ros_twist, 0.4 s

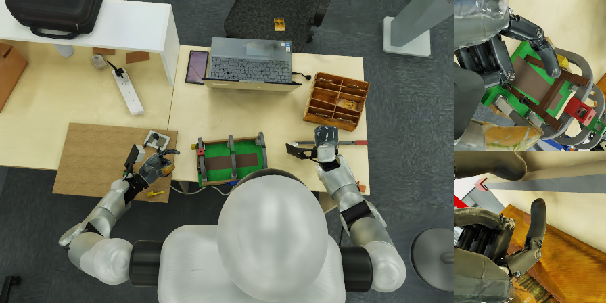R 485 -307 12, 21 -31 -93, 98 10 18, 23, tips 27 110 125, 18 139 134, 2 107 74, -19 110 78, -39 109 74. L 344 238 161, -7 -97 22, -86 18 48, 53, tips 55 -102 120, 62 -162 129, 28 -105 67, 7 -114 72, -12 -119 68. Camera -21 46 1323, 33 1 -94, 3 -100 0

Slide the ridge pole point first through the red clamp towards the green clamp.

right_twist: {linear: {x: -0.002, y: 0.000, z: -0.001}, angular: {x: 0.01, y: -0.01, z: -0.01}}
right_gripper: {position: 0.011}
right_thumb: {thumb_x: 0.002, thumb_y: 0.007, thumb_z: -0.004}
right_index: {index_x: 0.000, index_y: -0.013, index_z: -0.005}
right_middle: {middle_x: 0.000, middle_y: 0.000, middle_z: 0.000}
right_ring: {ring_x: 0.000, ring_y: 0.000, ring_z: 0.000}
right_little: {little_x: 0.000, little_y: 0.000, little_z: 0.000}
left_twist: {linear: {x: 0.000, y: 0.000, z: 0.000}, angular: {x: 0.00, y: 0.00, z: 0.00}}
left_gripper: {position: 0.058}
left_thumb: {thumb_x: 0.000, thumb_y: 0.000, thumb_z: 0.000}
left_index: {index_x: 0.000, index_y: 0.000, index_z: 0.000}
left_middle: {middle_x: 0.000, middle_y: 0.000, middle_z: 0.000}
left_ring: {ring_x: 0.000, ring_y: 0.000, ring_z: 0.000}
left_little: {little_x: 0.000, little_y: 0.000, little_z: 0.000}
